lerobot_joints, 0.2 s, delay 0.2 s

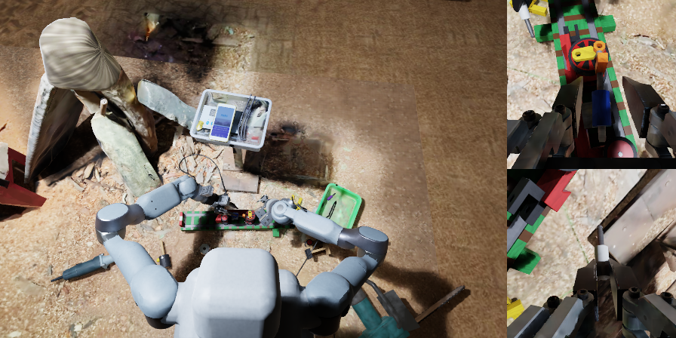R joints -18 49 -56 97 -42 -19 -40, 471 -62 150, 46 27 -85, 56 65 51, 11. L joints 2 -45 72 -75 -39 -7 49, 397 69 180, -16 -70 -69, -99 15 8, 34. Camera 25 -30 1568, 40 1 -92, 3 -100 0
{"right_j1.pos": -18.0, "right_j2.pos": 49.4, "right_j3.pos": -56.0, "right_j4.pos": 96.6, "right_j5.pos": -41.5, "right_j6.pos": -19.2, "right_j7.pos": -40.3, "right_grip.pos": 11, "left_j1.pos": 1.9, "left_j2.pos": -44.8, "left_j3.pos": 71.8, "left_j4.pos": -74.9, "left_j5.pos": -39.3, "left_j6.pos": -6.9, "left_j7.pos": 49.0, "left_grip.pos": 34}

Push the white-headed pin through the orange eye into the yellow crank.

{"right_j1.pos": -13.9, "right_j2.pos": 50.4, "right_j3.pos": -62.2, "right_j4.pos": 102.0, "right_j5.pos": -55.2, "right_j6.pos": -15.7, "right_j7.pos": -47.0, "right_grip.pos": 0, "left_j1.pos": 1.9, "left_j2.pos": -44.8, "left_j3.pos": 71.8, "left_j4.pos": -74.9, "left_j5.pos": -39.3, "left_j6.pos": -6.9, "left_j7.pos": 49.0, "left_grip.pos": 33}
